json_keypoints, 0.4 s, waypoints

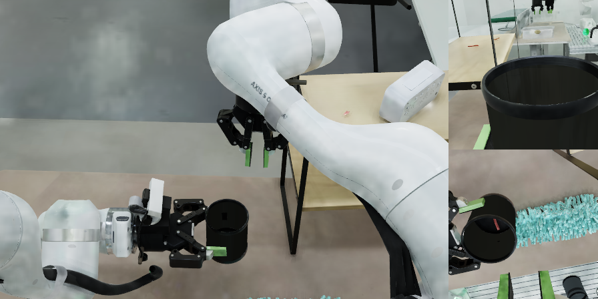R 492 -36 359, -12 -2 -99, -12 -99 3, 25. L 465 16 181, 4 -100 -2, -100 -4 0, 80. Camera -196 -6 1075, 70 3 -71, 4 -100 0
{"right": {"points": [506.3, -33.4, 478.5, 494.2, -13.6, 358.7, 488.9, -57.9, 360.2]}, "left": {"points": [460.4, 136.3, 183.2, 415.5, 14.4, 180.9, 515.3, 18.6, 180.5]}}

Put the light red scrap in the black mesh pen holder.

{"right": {"points": [514.5, -89.0, 532.2, 542.7, -79.1, 414.0, 532.8, -121.8, 416.2]}, "left": {"points": [460.5, 136.3, 183.2, 435.7, 15.2, 180.8, 495.3, 17.7, 180.5]}}
